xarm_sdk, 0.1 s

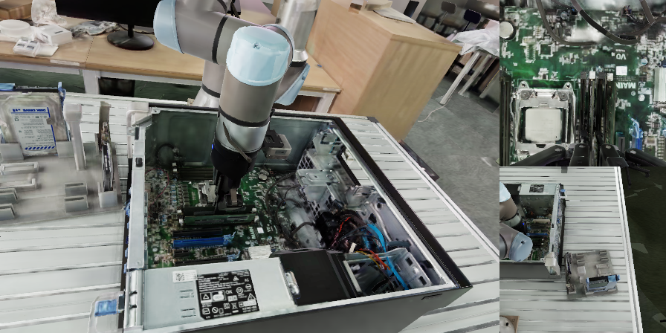R 394 -71 54, 0 0 -100, 100 -1 0, 8. Camera 763 -214 491, -70 34 -63, 25 94 23
arm.set_servo_cartesian([394.4, -70.5, 54.3, -179.8, 0.3, 89.3])
arm.set_gripper_position(79)

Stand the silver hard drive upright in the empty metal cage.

arm.set_servo_cartesian([395.0, -71.1, 56.9, -179.8, 0.3, 89.3])
arm.set_gripper_position(83)
